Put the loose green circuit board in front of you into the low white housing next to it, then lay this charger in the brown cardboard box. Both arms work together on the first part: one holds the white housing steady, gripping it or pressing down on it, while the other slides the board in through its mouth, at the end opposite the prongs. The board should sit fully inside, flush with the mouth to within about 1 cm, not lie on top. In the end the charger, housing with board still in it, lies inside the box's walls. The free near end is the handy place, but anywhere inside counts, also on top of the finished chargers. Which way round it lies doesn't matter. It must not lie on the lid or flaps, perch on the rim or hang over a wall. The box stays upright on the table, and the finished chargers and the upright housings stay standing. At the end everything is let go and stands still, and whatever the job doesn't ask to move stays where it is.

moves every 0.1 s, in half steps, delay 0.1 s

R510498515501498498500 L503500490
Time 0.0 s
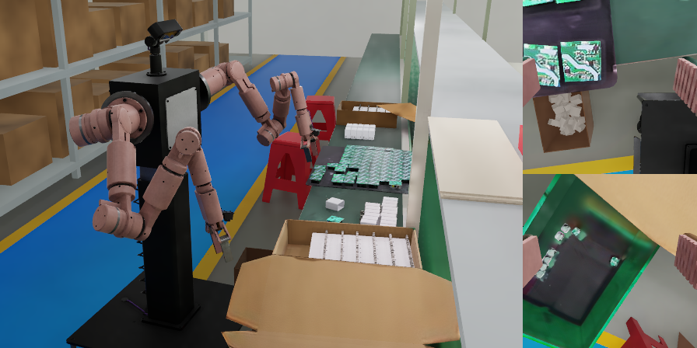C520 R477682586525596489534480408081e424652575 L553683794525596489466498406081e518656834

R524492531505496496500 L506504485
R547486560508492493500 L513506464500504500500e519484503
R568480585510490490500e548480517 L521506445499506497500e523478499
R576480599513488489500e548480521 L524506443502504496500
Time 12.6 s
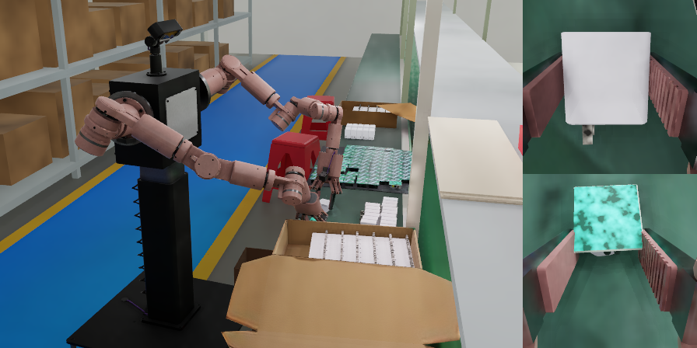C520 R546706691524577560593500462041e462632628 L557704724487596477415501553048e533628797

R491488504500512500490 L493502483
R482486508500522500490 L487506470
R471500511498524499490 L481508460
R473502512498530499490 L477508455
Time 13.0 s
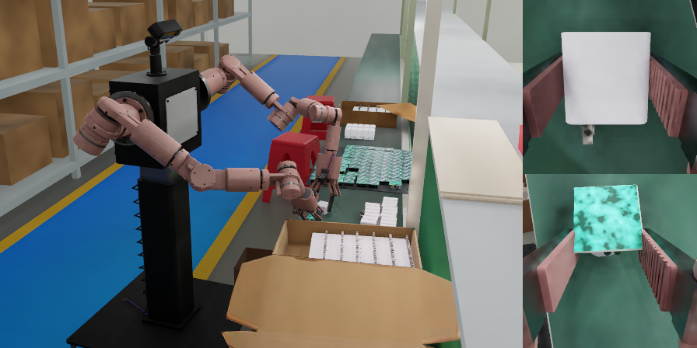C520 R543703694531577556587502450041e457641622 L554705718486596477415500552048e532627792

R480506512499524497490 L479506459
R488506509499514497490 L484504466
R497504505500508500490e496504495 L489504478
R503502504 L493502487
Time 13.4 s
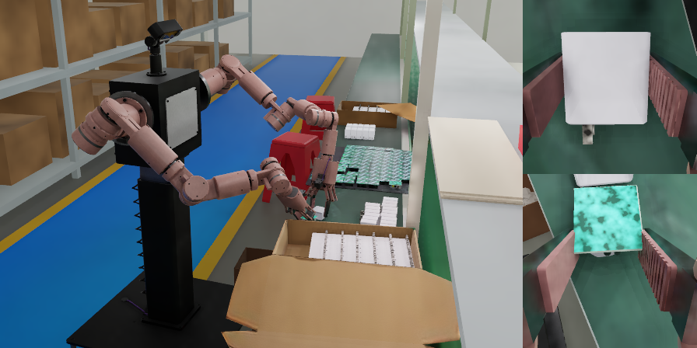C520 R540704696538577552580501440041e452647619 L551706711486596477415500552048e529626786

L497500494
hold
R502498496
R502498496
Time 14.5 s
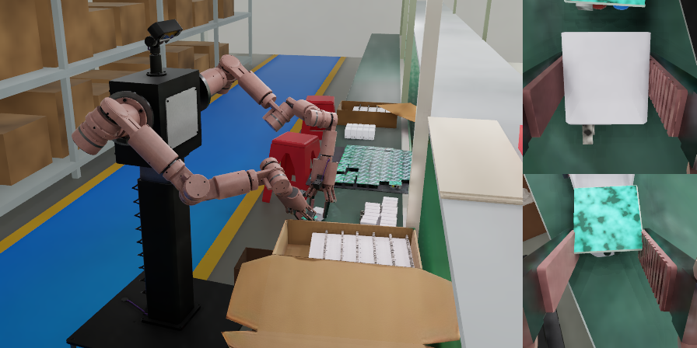C520 R540704696538577551580500440041e453647619 L550706710486596477415500552048e528626785

R505500503500494500490
R506500501
R504498500500496500490
R504500502500494500490
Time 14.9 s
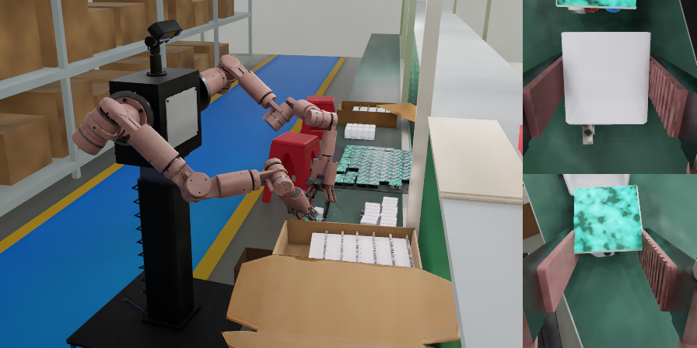C520 R542704695537577552582500442041e454645620 L550706710486596477415500552048e528626785

R506500501500494500490
hold
R501498503
R502500505
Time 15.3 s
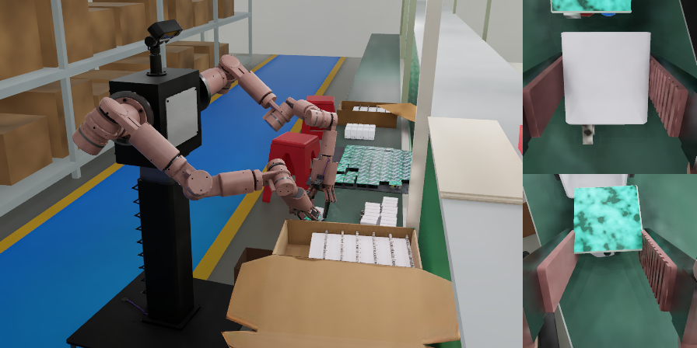C520 R543704695536577553583500444041e455644621 L550706710486596477415500552048e528626785

R502500505
hold
hold
hold
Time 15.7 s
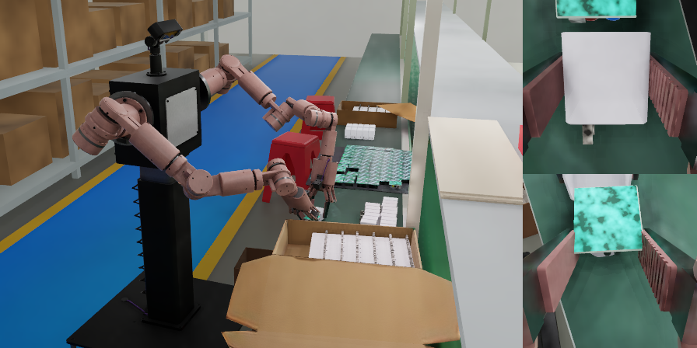C520 R543704696535577553583500445041e455644622 L550706710486596477415500552048e528626785

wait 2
R499500502
R497500505
R497500505
R496500503
R496500503
R496502503
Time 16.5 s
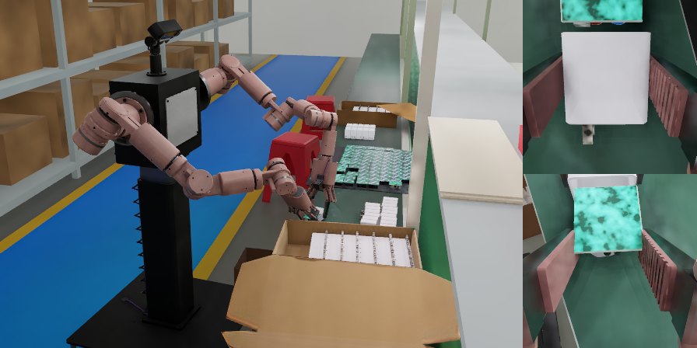C520 R542704697535577554583501445041e455644622 L550706710486596477415500552048e528626785

hold
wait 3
R501502503
hold
R503500504
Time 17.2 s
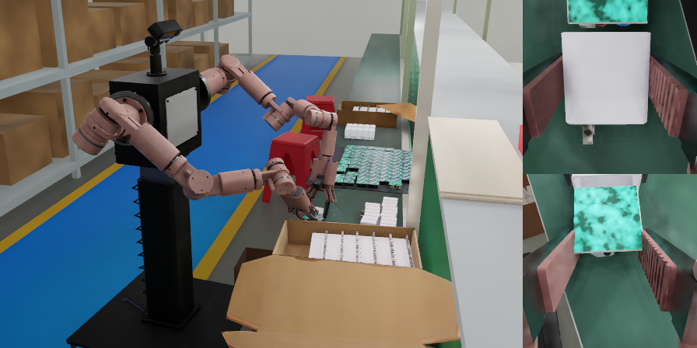C520 R542704698535577554583501445041e455644622 L550706710486596477415500552048e528626785

R503500504
R502500505
R502500505
R504500505
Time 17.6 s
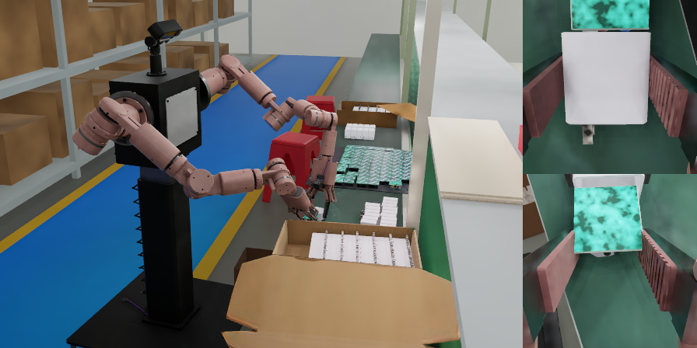C520 R542705699535577554583501445041e455644623 L550706710486596477415500552048e528626785

R503500504
hold
R503500504
R503500504
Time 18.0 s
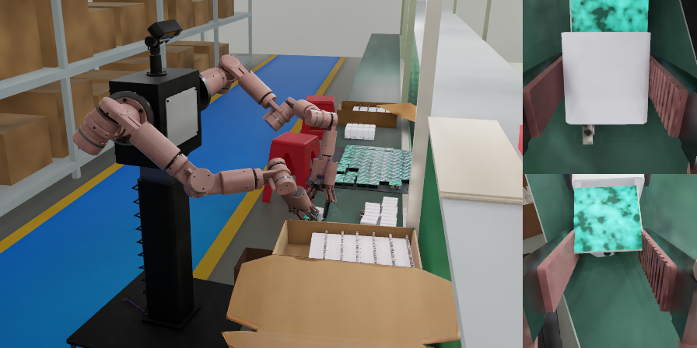C520 R542705699535577553583501445041e455643624 L550706710486596477415500552048e528626785

R502498505
R502498505
R503500504
R504500505
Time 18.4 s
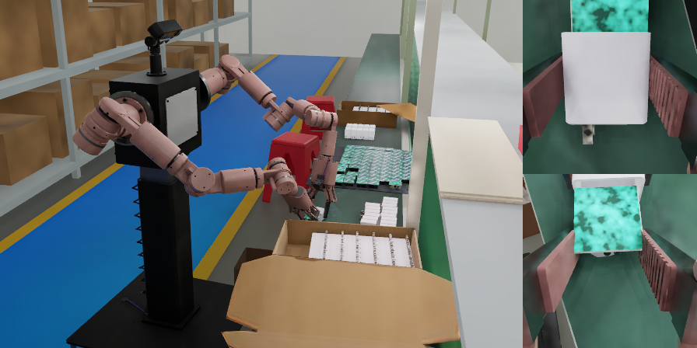C520 R543705700535577553583500445041e456643625 L551706711487597478415500552048e528626785

R503498506
R500498504
hold
hold
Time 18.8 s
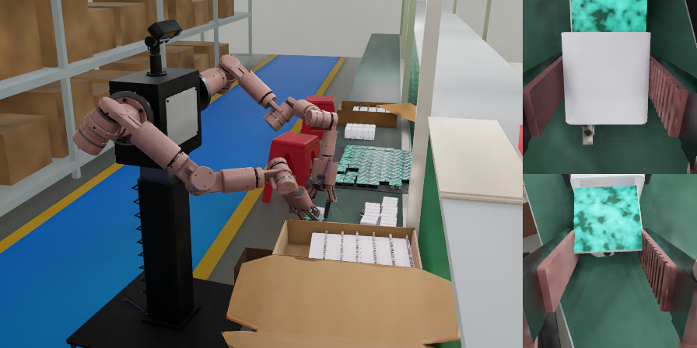C520 R543706700535578553583500445041e456642625 L551706711487597478415500552048e529626785

hold
R498500499
R497500496
R497498496
R497498496
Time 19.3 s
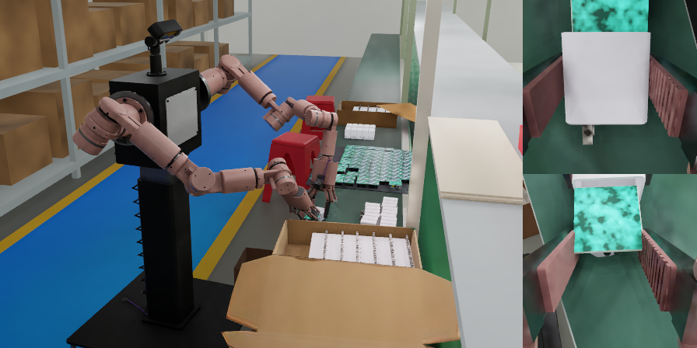C520 R543705700535577553583501445041e456643625 L551706711487597478415500552048e529626785

R498500495
R498500495
hold
R497500496
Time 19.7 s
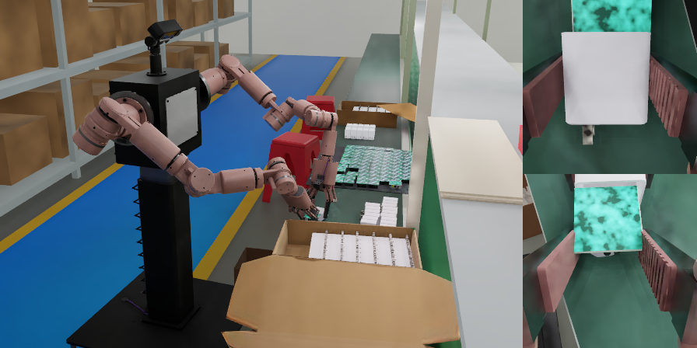C520 R542705700535577554584501445041e455643624 L551706711487597478415500552048e528626785

R497500496
R497502496
R496502495
R497500494
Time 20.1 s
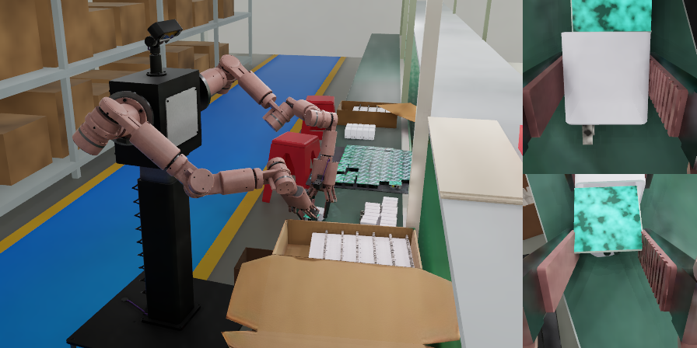C520 R542704699535577554583500445041e455644623 L551706711487597478415500552048e528626785

R498500495
R498500495
R497502496
hold
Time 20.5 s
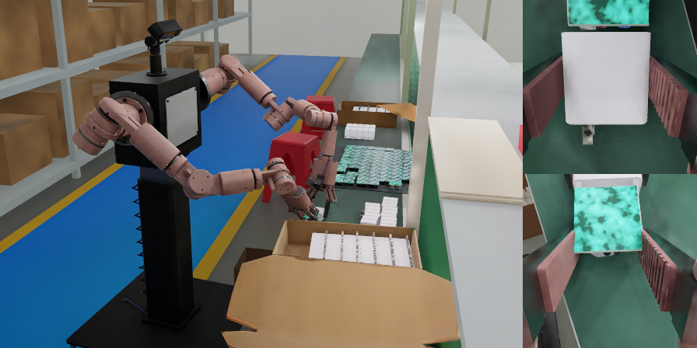C520 R542704698535577554583500445041e455644623 L551706711487597478415500552048e528626785

hold
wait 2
R502502501
R504502500
R504500502
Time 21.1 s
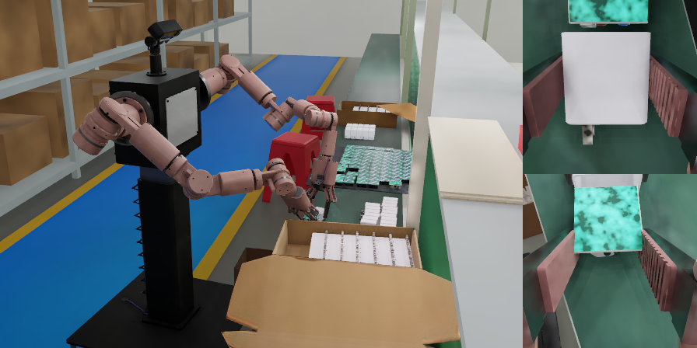C520 R542705698535577553583500445041e455644623 L551706711487597478415500552048e528626785

R503500504
R502500505
R504500505
R504500505
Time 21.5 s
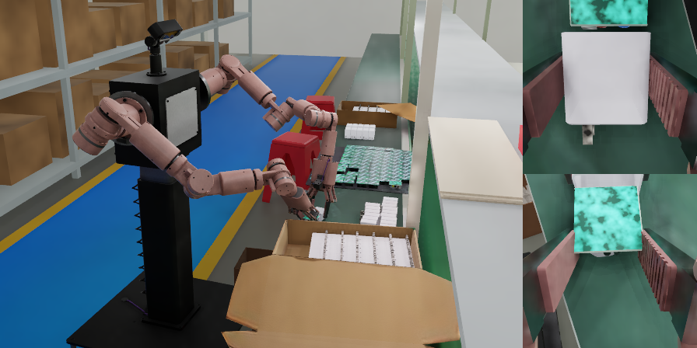C520 R542705698535577553583501445041e455644623 L551706711487597478415500552048e528626785

R503500504
R503500504
R503500504
R502500505
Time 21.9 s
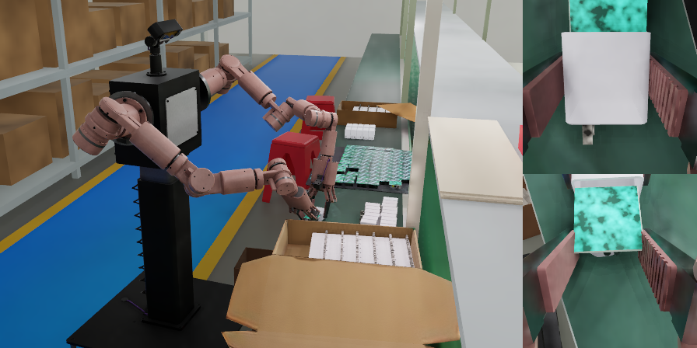C520 R543705699535577554583501445041e456643624 L551706711487597478415500552048e528626785

R503500506
R504500505
R503500504
R503500504
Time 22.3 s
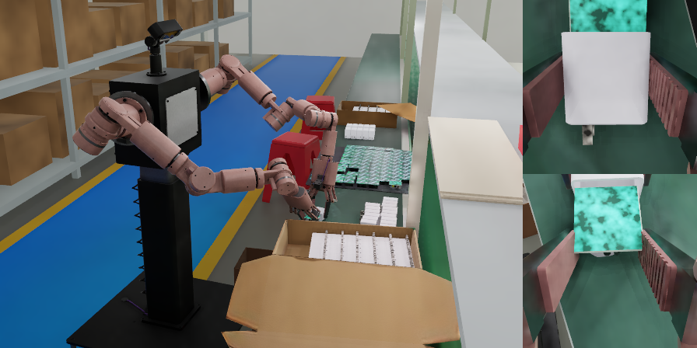C520 R543705700535577553584500445041e456642625 L551706711487597478415500552048e529626785

hold
hold
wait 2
R498498499
R497498496
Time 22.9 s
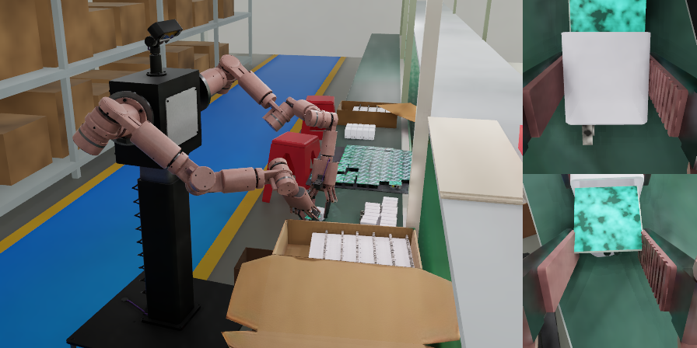C520 R543706700535577553584500445041e456642625 L551706711487597478415500552048e529626785

R497500496
R497500496
R497500496
R500500496
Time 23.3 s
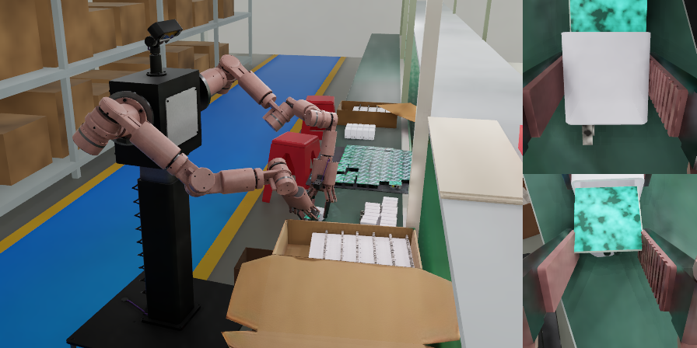C520 R543705700535577553583501445041e456643625 L551706711487597478415500553048e528626785

R499500497500500500504
R498500499
R497500496500500500490
R498500495
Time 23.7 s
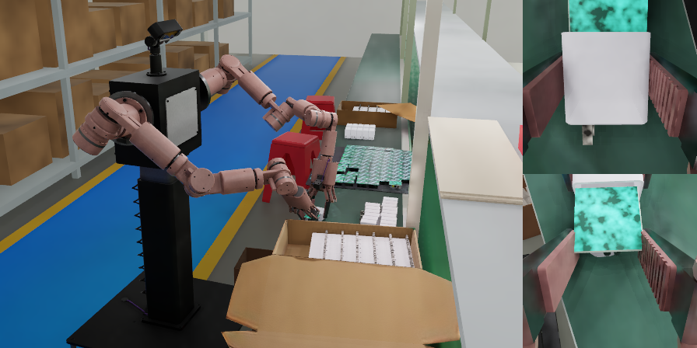C520 R543705699535577554583500445041e455643624 L551706711487597478415500553048e528626785

R498500495
R497500496500500500504
R497502496
R499502497500500500490
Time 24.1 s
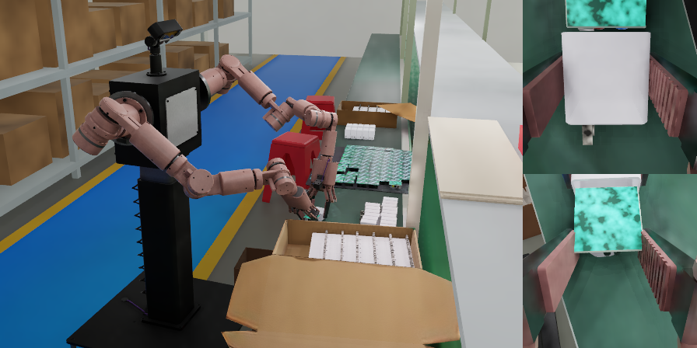C520 R542704698535577554583500445040e455644623 L551706711487597478415500553048e528626785

R501500498
hold
R500500500500500500504
hold
